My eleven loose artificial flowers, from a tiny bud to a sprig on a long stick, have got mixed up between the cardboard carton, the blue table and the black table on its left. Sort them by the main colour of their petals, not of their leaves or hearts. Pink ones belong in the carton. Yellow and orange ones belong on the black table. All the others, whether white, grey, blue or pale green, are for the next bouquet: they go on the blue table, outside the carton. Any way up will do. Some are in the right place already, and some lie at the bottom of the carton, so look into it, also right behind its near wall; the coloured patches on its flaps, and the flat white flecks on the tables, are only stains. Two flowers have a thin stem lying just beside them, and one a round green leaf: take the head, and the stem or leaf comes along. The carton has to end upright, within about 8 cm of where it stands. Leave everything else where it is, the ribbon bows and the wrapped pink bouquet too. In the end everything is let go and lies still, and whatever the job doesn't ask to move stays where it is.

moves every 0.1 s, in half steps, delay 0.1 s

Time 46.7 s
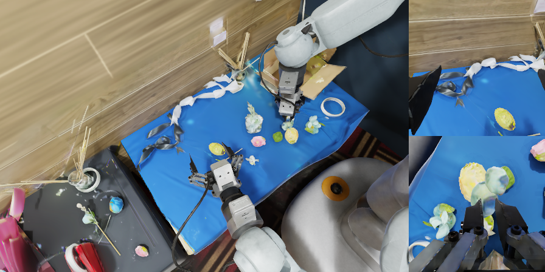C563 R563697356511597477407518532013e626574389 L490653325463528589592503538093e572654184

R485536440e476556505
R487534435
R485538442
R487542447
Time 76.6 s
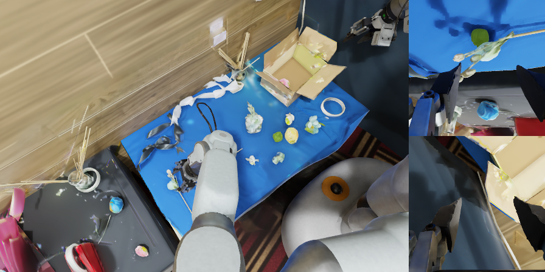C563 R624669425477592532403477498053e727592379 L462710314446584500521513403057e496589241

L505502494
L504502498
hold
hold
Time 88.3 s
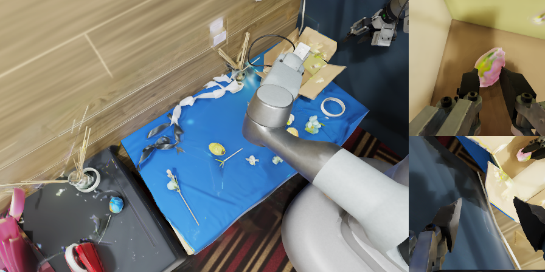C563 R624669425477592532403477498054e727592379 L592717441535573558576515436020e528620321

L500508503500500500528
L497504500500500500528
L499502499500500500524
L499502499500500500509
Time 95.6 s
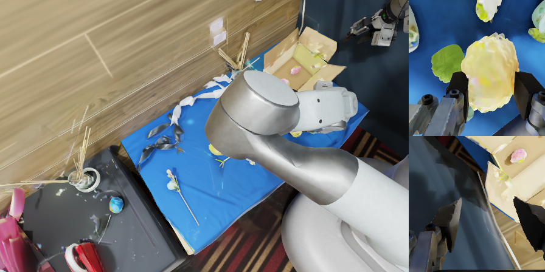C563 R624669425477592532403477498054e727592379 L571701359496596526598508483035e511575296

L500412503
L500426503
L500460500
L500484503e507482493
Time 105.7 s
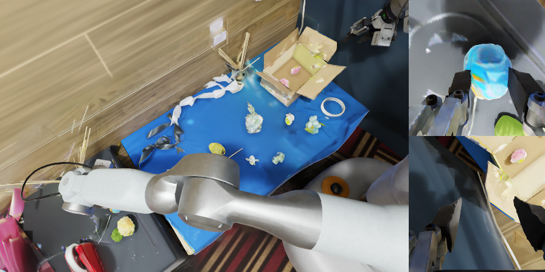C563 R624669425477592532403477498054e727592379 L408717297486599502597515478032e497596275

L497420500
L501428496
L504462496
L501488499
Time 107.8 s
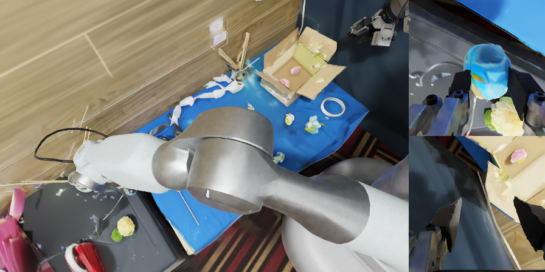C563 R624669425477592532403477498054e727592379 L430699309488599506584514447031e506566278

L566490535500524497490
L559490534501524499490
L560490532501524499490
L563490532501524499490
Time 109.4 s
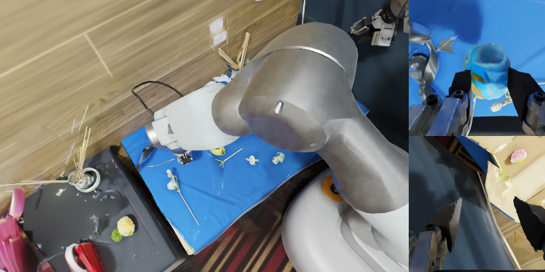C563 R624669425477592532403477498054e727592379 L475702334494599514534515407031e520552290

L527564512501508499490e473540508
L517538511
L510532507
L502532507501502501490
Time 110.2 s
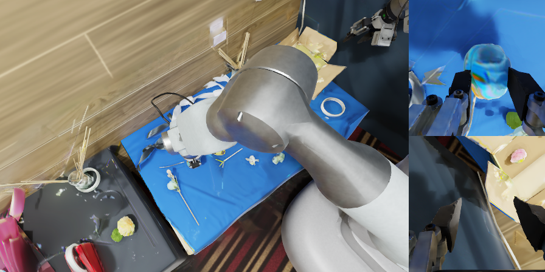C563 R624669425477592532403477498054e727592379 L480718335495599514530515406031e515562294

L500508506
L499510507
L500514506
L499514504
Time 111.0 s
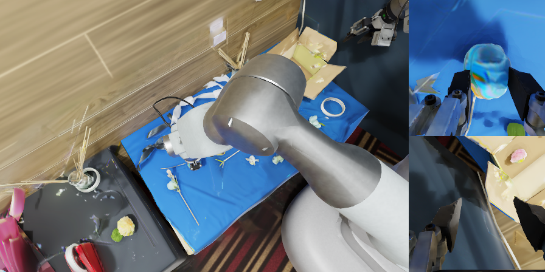C563 R624669425477592532403477498054e727592379 L479722335495599514530515406047e514565295

L503500506500500500509
L502500507
L500498506
L500498503
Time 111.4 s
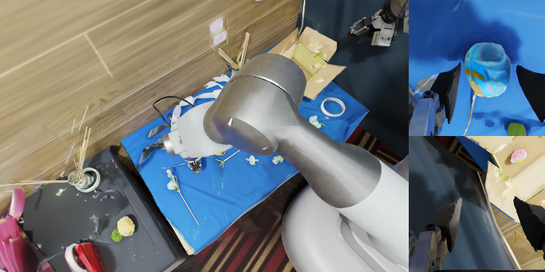C563 R624669425477592532403477498054e727592379 L480722335495599514530514406056e515563294

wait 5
L504468498
L507438496500504500500
L517430499497518503514
L531442502493530502514
L540462507492534500511
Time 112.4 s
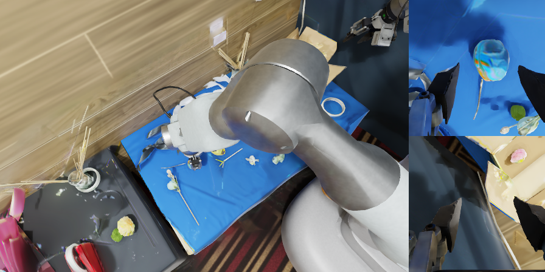C563 R624669425477592532403477498054e727592379 L483710336496599513518513403066e518556292

L533474512493534502500e514480497
L536486514493536502500e507490496
L537488519494534500500
L536494517493534502500
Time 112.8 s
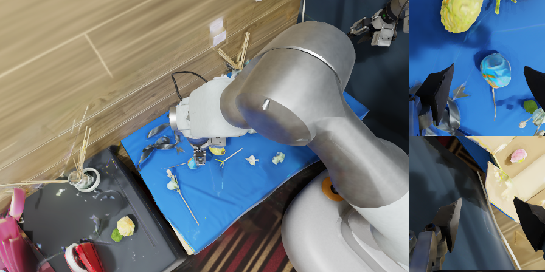C563 R624669425477592532403477498054e727592379 L490706338498600509493509401069e521553293

L535496519493536502500
L535498519493536499500e494504497
L535500519493534499500e486510489
L532506519496532499500
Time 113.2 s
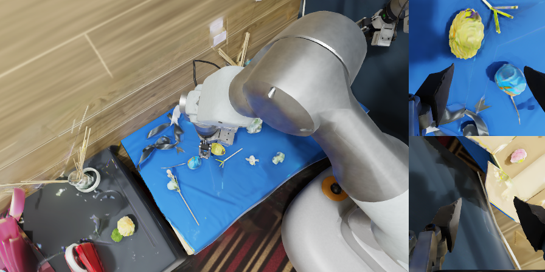C563 R624669425477592532403477498054e727592379 L497705341499600504468504405069e523552295

L529508519496528499500
L520508511496520499500
L512512508497514500500e477518487
L506516505499508501500e468522478
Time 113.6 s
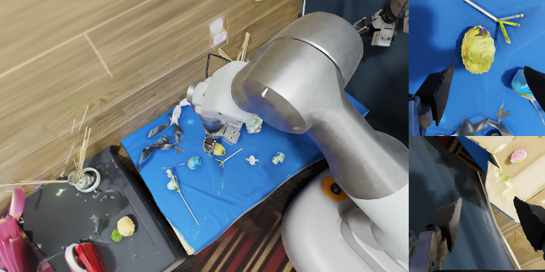C563 R624669425477592532403477498054e727592379 L501706343500600501452501412069e522554296

L506518505500504500500
L504514504500504500500
L501516501499504499500
L503516503499506499500e484518496
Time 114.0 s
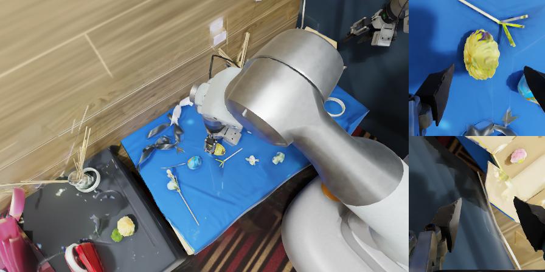C563 R624669425477592532403477498054e727592379 L502709344500600501450501413069e518558294

L503510503e484516491
L501504501
hold
L497502497
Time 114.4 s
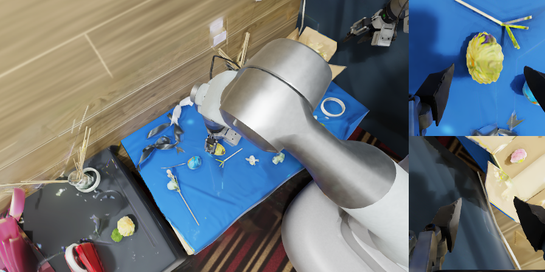C563 R624669425477592532403477498054e727592379 L503710344501600501448502415069e516559293

L497504497
hold
hold
hold
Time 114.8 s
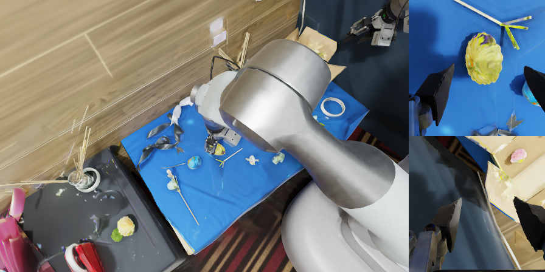C563 R624669425477592532403477498054e727592379 L503711344501600501448501415069e516561294

hold
L497520503
L496540507
L500548506
L502542507
L500534506
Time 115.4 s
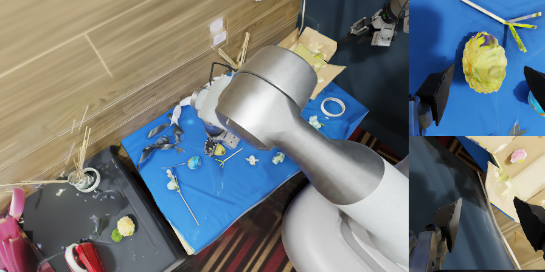C563 R624669425477592532403477498054e727592379 L502719344500600501448501414069e515566296

L502528504e486526500
L502514504500500500460e489516495
L503504503500498500460
L503498506501500501460
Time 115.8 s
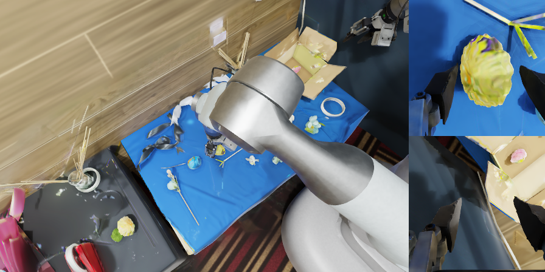C563 R624669425477592532403477498054e727592379 L502722345500600501449500414042e513569297

L503500503501500499460
L504500501501500499465
L504498501500500500465
L503498503500500500465
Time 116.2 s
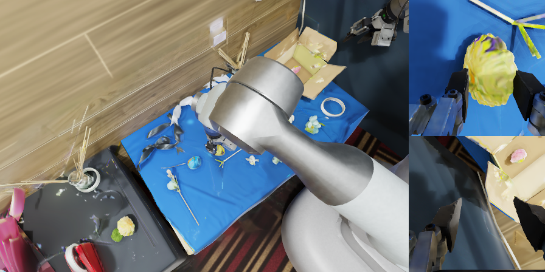C563 R624669425477592532403477498054e727592379 L502722345500600501449501414036e513568296

L503474500
L501450499
L499422501
L500414497
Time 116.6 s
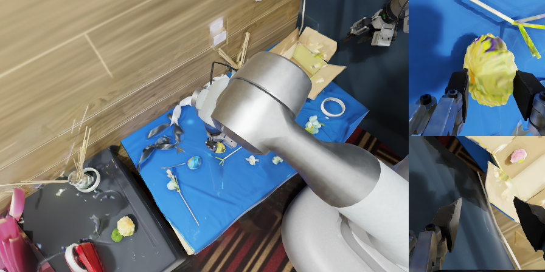C563 R624669425477592532403477498054e727592379 L503714345500600501449501414036e514563294

L499422499
L498438496
L500470494
L498490496
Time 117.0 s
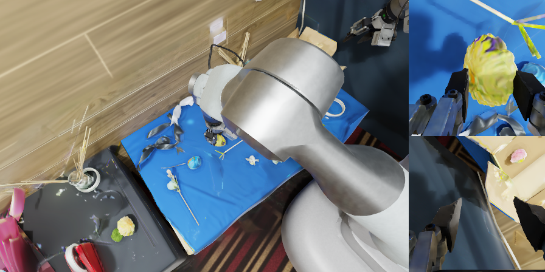C563 R624669425477592532403477498054e727592379 L502701346500600502449501414036e517555289

L501502493
L500502494
L500502494
L500502494
L500502497
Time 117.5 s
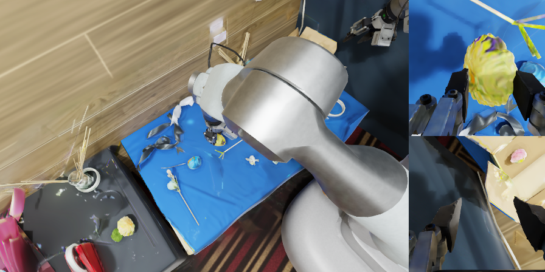C563 R624669425477592532403477498054e727592379 L502701345500600501449501414036e517555289

hold
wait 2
L471496490501492501490e493500488
L398484457502468504490e477502457
L307468404503434508490e461504416
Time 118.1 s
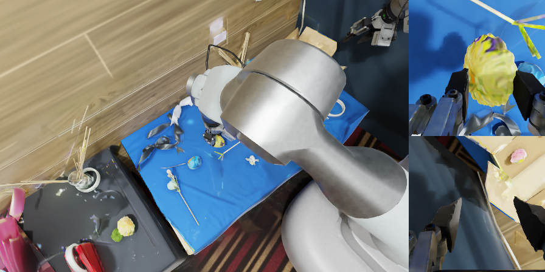C563 R624669425477592532403477498054e727592379 L496700341500600501457501410036e515555284

L246460341506410511490e451510380
L332474386503442508490e469508419
L342482344502436504490e472518410
L337488276506412500490e469530378
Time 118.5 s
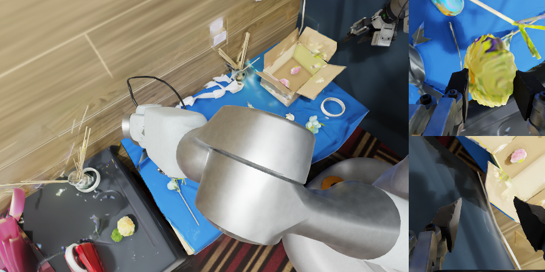C563 R624669425477592532403477498054e727592379 L460695317496600503505503400036e508558265

L362496305500434503490e476526403
L412506316500442500490e486530416
L431512298504432496490e488538401
L439530256498428493490e488550396
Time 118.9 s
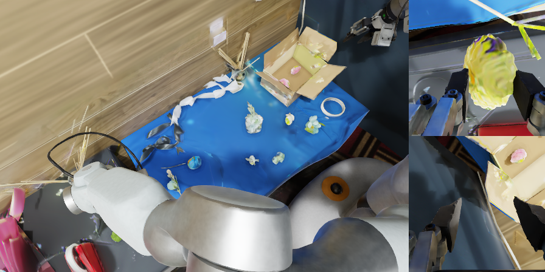C563 R624669425477592532403477498054e727592379 L436697272497600501555502417036e504564248

L473520357501458496490e497532439
L481500450501484501490e501510476
L493496493
L494496503
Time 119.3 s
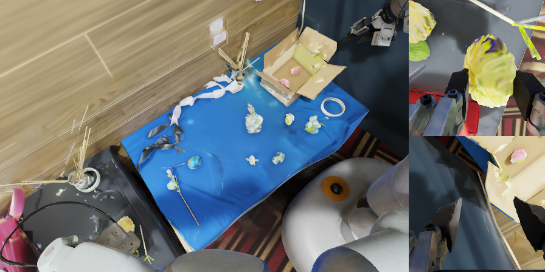C563 R624669425477592532403477498054e727592379 L433700253500600500569500428036e503569237

L494496503
L496496504
L497498503
hold
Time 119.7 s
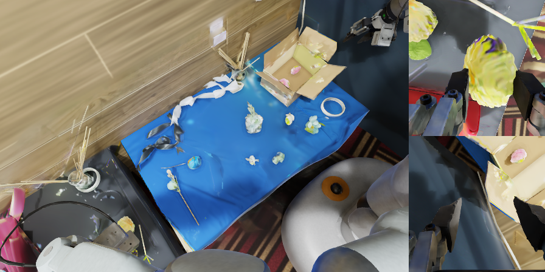C563 R624669425477592532403477498054e727592379 L432700254499600501570501428036e502569237

hold
hold
L500528500
L500550500
L504546496
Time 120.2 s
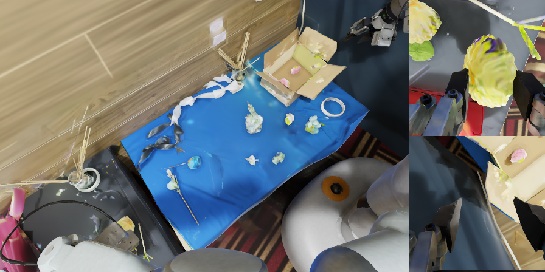C563 R624669425477592532403477498054e727592379 L432704254499600501570501428036e502571237

L500536497
L497532500
L500534497
L498528496
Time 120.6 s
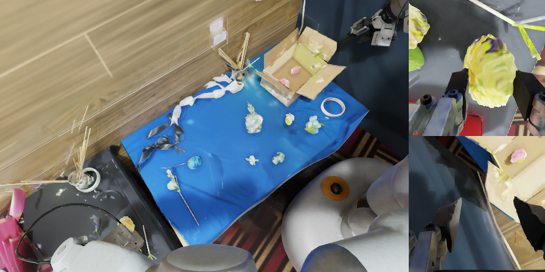C563 R624669425477592532403477498054e727592379 L432711254500600501570501428036e500575239

L499520499
L499512499
L500510500e498510490
L499514499e498512490
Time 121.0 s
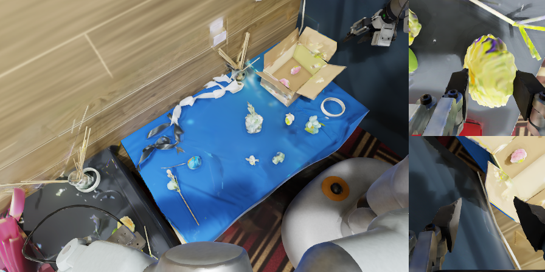C563 R624669425477592532403477498054e727592379 L432714254499600501570501428036e499578239

L500516500
L500516500
L499512501
L500506500499500501523
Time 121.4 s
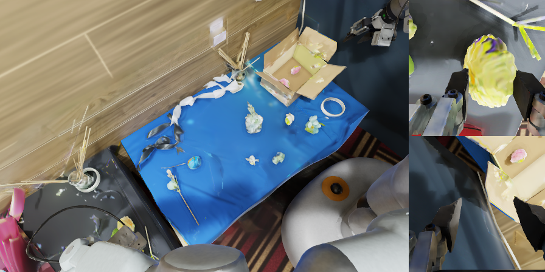C563 R624669425477592532403477498054e727592379 L432717254500600501570501428036e498580239

L499500499499500501523
L501500501500502500520
L501500499500502500508
L501500499
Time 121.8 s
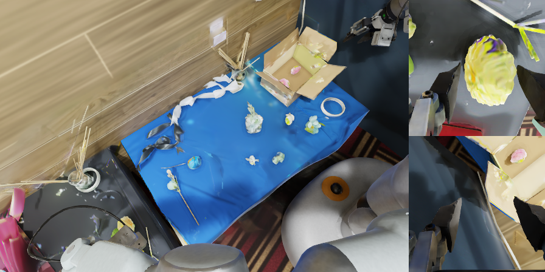C563 R624669425477592532403477498054e727592379 L432717254499600500569501428057e498580239

hold
hold
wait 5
L500478500
L500454500
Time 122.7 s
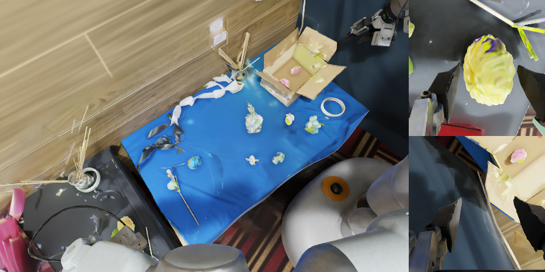C563 R624669425477592532403477498054e727592379 L432716253499600500569501428057e499578238

L497430503
L501418501
L501412501
L501414501
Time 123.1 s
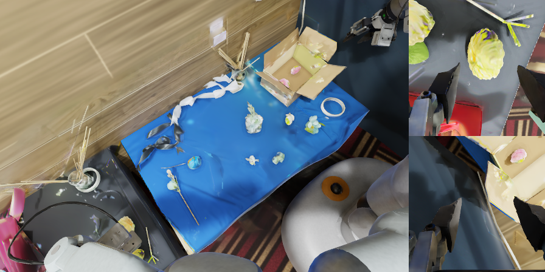C563 R624669425477592532403477498054e727592379 L432700254499600500569501428057e503570235

L501430501
L500444500
L501472499
L500492500e502502489
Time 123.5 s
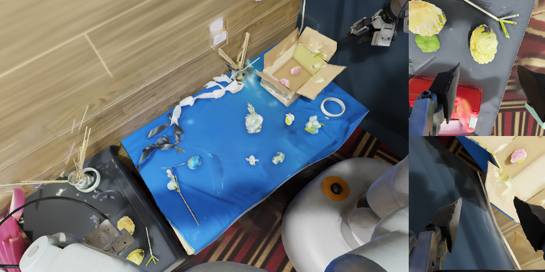C563 R624669425477592532403477498054e727592379 L432688254498600500569501428057e506564233

Le500506489
hold
hold
hold
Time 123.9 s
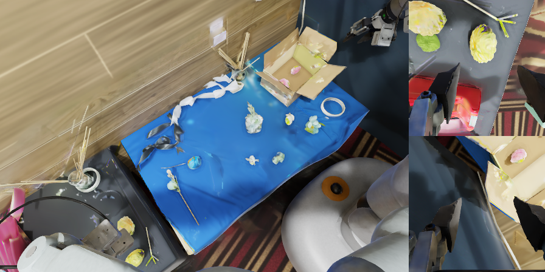C563 R624669425477592532403477498054e727592379 L432689254499600500569501428057e506564232

hold
hold
hold
hold
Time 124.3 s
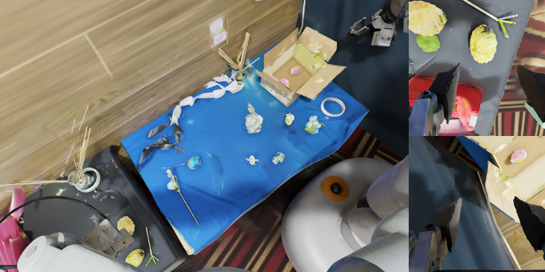C563 R624669425477592532403477498054e727592379 L432689254499600500569501428057e506564232

hold
hold
hold
hold
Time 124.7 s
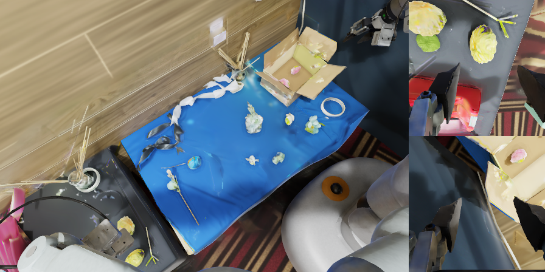C563 R624669425477592532403477498054e727592379 L432689254499600500569501428057e506564232

hold
hold
hold
hold
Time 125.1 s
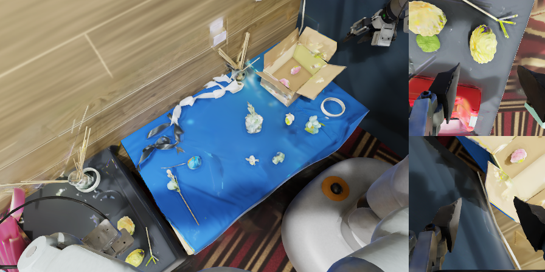C563 R624669425477592532403477498054e727592379 L432689254499600500569501428057e506564232

done
